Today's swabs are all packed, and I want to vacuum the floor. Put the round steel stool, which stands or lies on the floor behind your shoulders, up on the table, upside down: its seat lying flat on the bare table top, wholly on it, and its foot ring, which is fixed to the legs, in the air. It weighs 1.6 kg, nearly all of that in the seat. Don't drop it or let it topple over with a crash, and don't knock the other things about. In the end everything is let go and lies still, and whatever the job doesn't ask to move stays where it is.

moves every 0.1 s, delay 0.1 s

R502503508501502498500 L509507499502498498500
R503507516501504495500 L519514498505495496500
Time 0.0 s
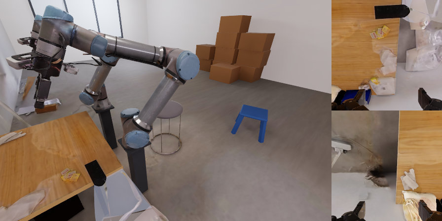C529 R267558516460587472560502420087 L384560367463588469561499421088

R507512528502507491500 L534525497509492493500
R509515537502510488500 L545533497512488490500
R516520551503514484500 L562545497516484487500
R521524562503517481500 L574554498519480484500
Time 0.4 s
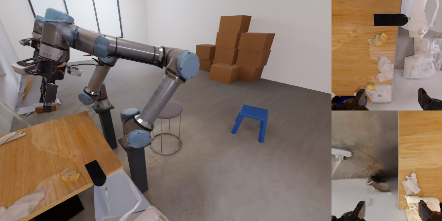C529 R268561523465591476554499416087 L392566366470592474567500426088

R529527572503520478500 L586561501522476483500
R535528579503522476500 L593565504524472482500
R542527581502524475500 L597566509525470482500
R548526582501526475500 L599566513526468482500
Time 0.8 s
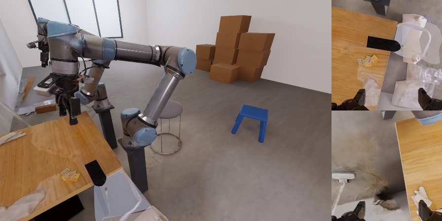C529 R275568541479596483539493408087 L413581366488598487581501441088

R553524581501527475500 L599565518526467483500
R557522580500528476500 L599564522526467483500
R561520577500529477500 L598562528525466484500
R563519576499529478500 L597561532525466484500
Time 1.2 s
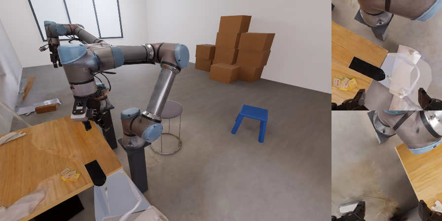C529 R287573561496599487515488402087 L437596369504600507594498465088

R566519573499530479500 L596559539525466485500
R569518571498531480500 L595557544525466485500
R571517568498532481500 L594555551526466485500
R573516566499533482500 L592553556526466486500
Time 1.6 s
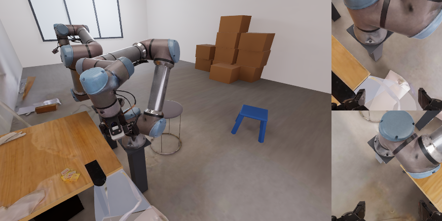C529 R303578579509598486487487402087 L460610378512595529599490492088

R575515564499534483500 L589550564526466486500
R577515563499534484500 L586548569526466486500
R580515560500535485500 L582545577527466487500
R581514558501535486500 L578542582527467487500
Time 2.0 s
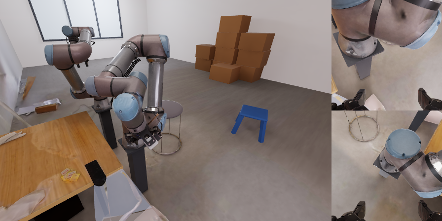C529 R321581594518596481458490410087 L482623392511585552596477516088

R584513555502535487500 L572539588528467488500
R585513552503535488500 L568536593528467489500
R588513549504536489500 L562532598529468489500
R589512546505536490500 L558530602529468490500
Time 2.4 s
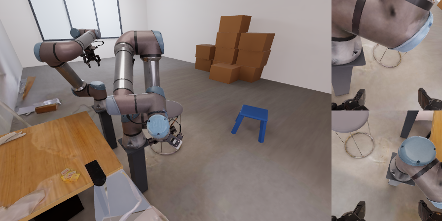C529 R341584608522595477433498425087 L500632413502570572586462535088

R591512542506536490500 L552527605529468490500
R592512540506536490500 L548526607530468490500
R594512536507536491500 L545525609530468490500
R595512534508536491500 L542524609530469491500
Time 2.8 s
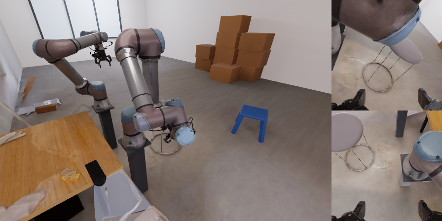C529 R362587618523594475415507449087 L513638438486550585570445544088

R596512531509535492500 L541526608530469490500
R596512529510535492500 L540528608530469490500
R597513527511534493500 L541532607530470489500
R597513526512534493500 L541536607529470488500
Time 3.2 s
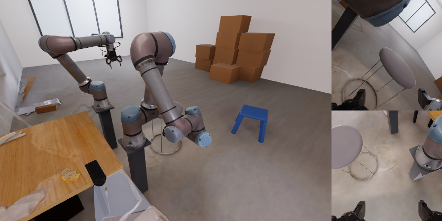C529 R385590626522594475404516476087 L523644463466531589553428545088

R597512525513533494500 L541540605528472487500
R598513525514533494500 L541544605528473486500
R598513524514532495500 L540547604528474485500
R598514523515531495500 L539549604528475484500
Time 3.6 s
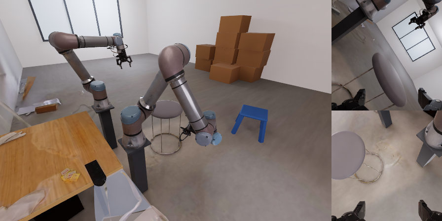C529 R408593632520596480403522505087 L534654488448515584534413536088

R596515523515529496500 L536549603528476483500
R593515522516528497500 L533549603528476483500
R583514520515524497500 L527545596526478484500
R573513517513521498500 L522540589525480485500
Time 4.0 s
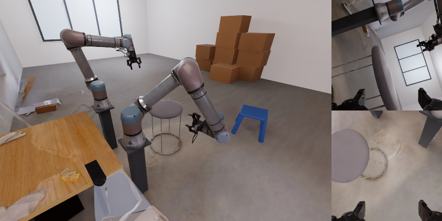C529 R430597637519597487408522531087 L543665512433505574514403520088

R561511514511517498500 L516532575521484487500
R551510512510514499500 L511526562518487489500
R536507509507510499500 L507517543513491493500
R523505506505506499500 L504511527508494496500
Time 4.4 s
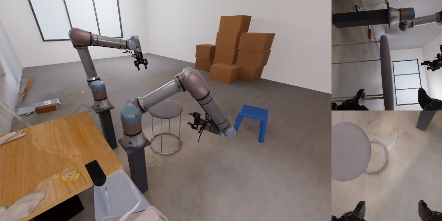C529 R444600641519598494413520545087 L547672529424501565502400504088

R513502503502504500500 L502506515505497498500
R507501502 L501503508
R504500501 L500502504
R502500500 L500501502
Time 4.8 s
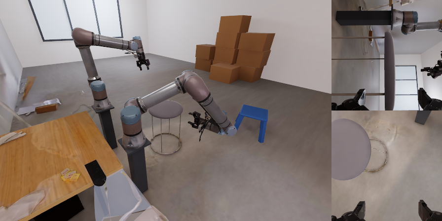C529 R447600642519598495415520548087 L548674533422500563500400500088

hold
hold
hold
hold
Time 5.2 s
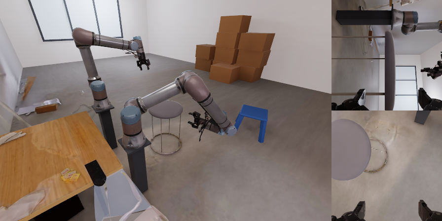C529 R448601641519598495415519549087 L548674533422499563500400500088

hold
L494500505
L488499510
L476499521499500500491
L466497530500500499491
L457497537500500499485
L450497542500500499485
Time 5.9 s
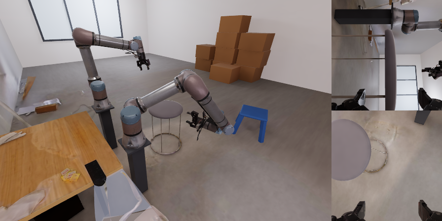C529 R448601641519598495415519549087 L542674538423499563501400500081

L447498544500500500487
L446498544500500500489
L453498538500500500492
L459498532500500500493
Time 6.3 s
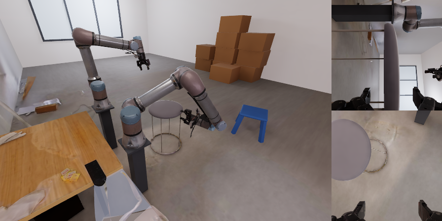C529 R447600641519598495415519549087 L529674549423499563501400500069

L472498522
L482499514
L491499508
L496499504
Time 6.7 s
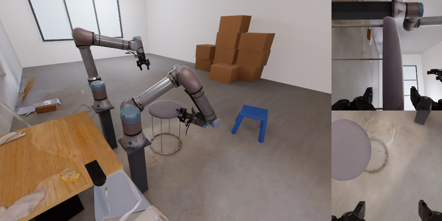C529 R447600641519598495415519549087 L523674554423499563501400500066

L498499502
hold
hold
hold
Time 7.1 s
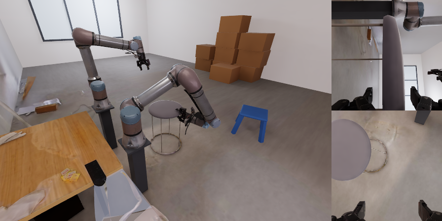C529 R447600641519598495415519549087 L522673554423500563501400500066

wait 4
L500500500500500500460
L500500500500500500460
L500500500500500500460
hold
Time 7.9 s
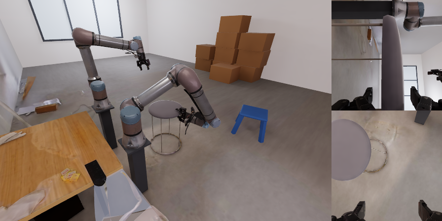C529 R447600641519598495415519549087 L522673554423500563501400500053

L500500500500500500460
L500500500500500500463
L500500500500500500467
L500500500500500500467
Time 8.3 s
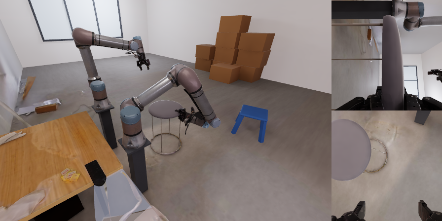C529 R447600641519598495415519549087 L522673554423500563501400500033

L500500500500500500467
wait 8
L493494506498500498490
L485488512497500496490
L473480521495500493490
L464473529493500491490
L451467539491500488490
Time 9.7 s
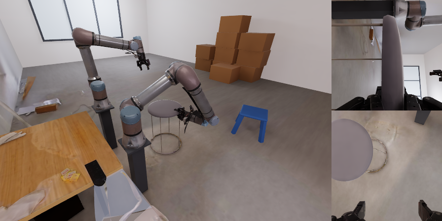C529 R447600641519598495415519549087 L518670558423504563497400503033

L441463548489500486490
L434463552488500485490
L431463555488500484490
L431467554488500485490
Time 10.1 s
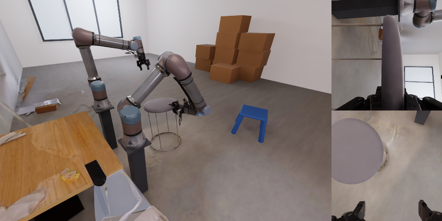C529 R447601641519598495415519549087 L505662569424520562485402513033

L432471552488500485490
L433475551489500486490
L433478551489500486490
L430482554489500485490
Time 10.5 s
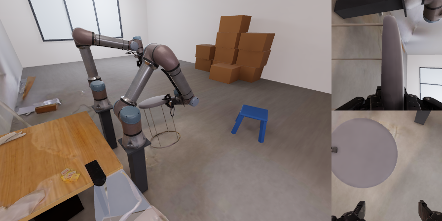C529 R447601641519598495415519549087 L489655582427535559473406522033

L427485557488500485490
L421489561487501483490
L417493565486501483490
L420497565486502482490
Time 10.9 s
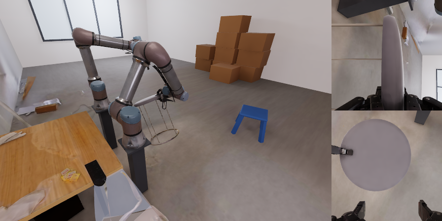C529 R447601641519598495415519549087 L471652596432550554461414532033

L425500566486502482490
L444503563486505483490
L461506561487507483490
L488510559486511483490
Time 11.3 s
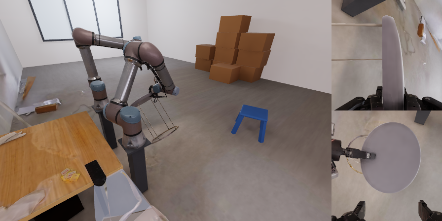C529 R447601641519598495415519549087 L455653611442566547450425543034

L510513558486515483466
L538521556484519483464
L560528555483523483464
L576535550482525484465
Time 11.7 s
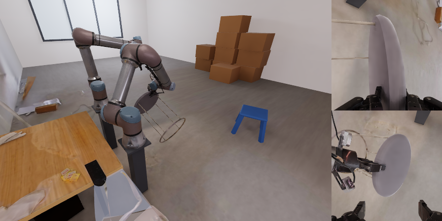C529 R447601641519598495415519549087 L459658624458580544447439559035

L587541546482526485465
L592546542482526487466
L594550539482526488490
L594556536481525489490
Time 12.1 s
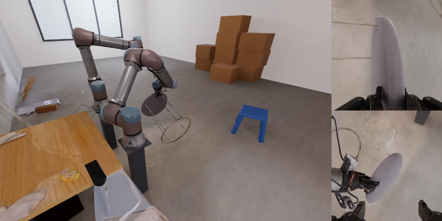C529 R447601641519598495415519549087 L479668635477590537455456578033

L500500500500500500468
L500500500500500500469
L489493494503497501470
L480485492504496502470
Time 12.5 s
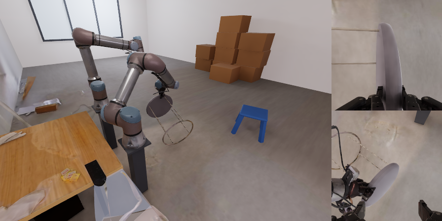C529 R447601641519598495415519549087 L484672636480592534458461582031

L484484495504497501490
L489487498503498501490
L494492500
L497494501
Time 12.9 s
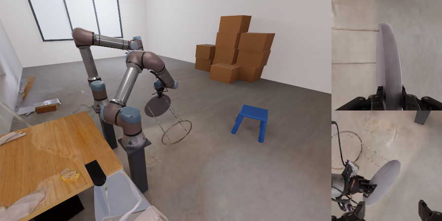C529 R447601641519598495415519549087 L480670634478591536456458580031

L498495502
L499495502
L500496502
L500497502
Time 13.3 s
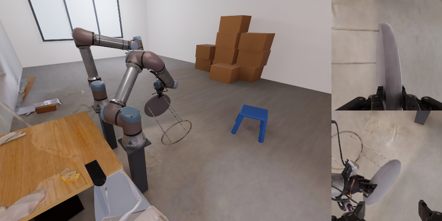C529 R447601641519598495415519549087 L479669635478590536456457579031

L500498501
hold
hold
hold
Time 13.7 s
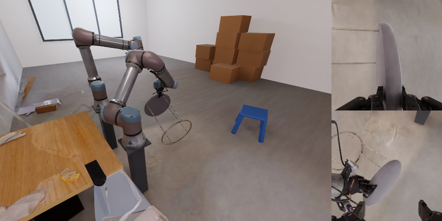C529 R447601641519598495415519549087 L479668635478590537456457579031

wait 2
L502505501499500499490
L503509502498501499490
L507517505497502498490
L510525506496503498490
L516534510495505498490
L521540514494507497490
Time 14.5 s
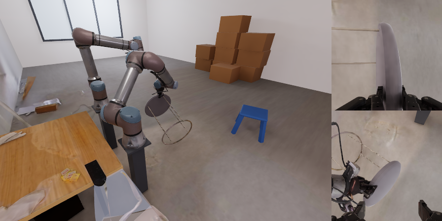C529 R447601641519598495415519549087 L481672636480591535457459580031

L527544518493509497490
L532547521493511497490
L536547524492512497490
L538547525492513497490
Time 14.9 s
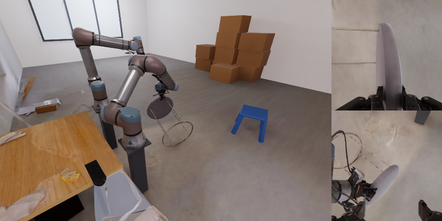C529 R447601641519598495415519549087 L488682641485593532462465585031

L540546526491513497490
L541545526491513497490
L540543525491513497490
L538541523491512497490
